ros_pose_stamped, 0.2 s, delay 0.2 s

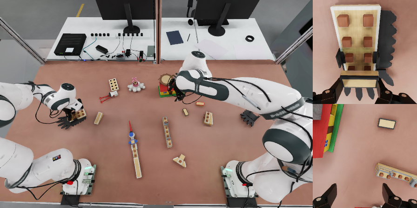R 464 -101 237, -8 25 -96, -88 -47 -4, 83. L 373 706 54, -24 44 -87, -88 -48 0, 63. Camera 1 -1 1046, 44 1 -90, 1 -100 -1
right_pose: {position: {x: 0.4642, y: -0.1010, z: 0.2373}, orientation: {x: -0.851, y: 0.508, z: 0.101, w: 0.086}}
right_gripper: {position: 0.0831}
left_pose: {position: {x: 0.3732, y: 0.7062, z: 0.0543}, orientation: {x: -0.830, y: 0.494, z: 0.222, w: 0.132}}
left_gripper: {position: 0.0631}

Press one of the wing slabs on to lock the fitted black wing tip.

right_pose: {position: {x: 0.4643, y: -0.1010, z: 0.2374}, orientation: {x: -0.851, y: 0.508, z: 0.101, w: 0.086}}
right_gripper: {position: 0.0837}
left_pose: {position: {x: 0.3749, y: 0.7067, z: 0.0482}, orientation: {x: -0.832, y: 0.489, z: 0.228, w: 0.132}}
left_gripper: {position: 0.0236}
